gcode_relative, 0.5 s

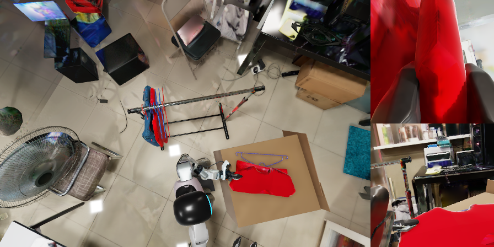R 224 -274 228, 60 76 26, 80 -58 -14, 72. L 320 17 61, 96 -26 -3, -5 -29 95, 22. Camera 18 209 1222, 4 18 -98, 97 -23 0

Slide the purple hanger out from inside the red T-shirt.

T1 G91 G1 X0.0 Y0.0 Z0.0 A0.0 B0.0 C0.0 S72.0
T2 G91 G1 X2.1 Y5.3 Z-11.7 A-3.8 B2.8 C0.0 S0.0
